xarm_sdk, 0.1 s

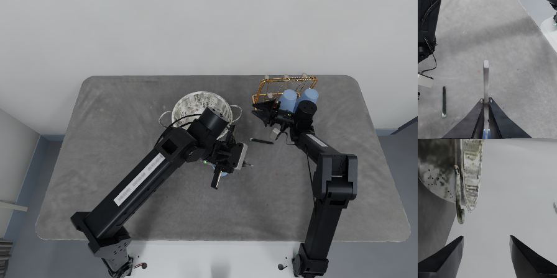R 546 -168 151, 39 92 -6, -2 8 100, 43. L 272 -82 286, -2 -71 -71, -90 32 -29, 3. Camera 65 6 870, 44 1 -90, 0 -100 -1
right.set_servo_cartesian([546.0, -168.0, 150.8, 93.5, 2.7, 157.1])
right.set_gripper_position(368)
left.set_servo_cartesian([272.0, -81.6, 286.0, -157.8, -40.2, -124.0])
left.set_gripper_position(29)

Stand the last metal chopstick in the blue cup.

right.set_servo_cartesian([546.0, -168.3, 150.9, 93.5, 2.7, 157.0])
right.set_gripper_position(363)
left.set_servo_cartesian([279.8, -77.6, 258.3, -157.6, -40.1, -124.1])
left.set_gripper_position(0)
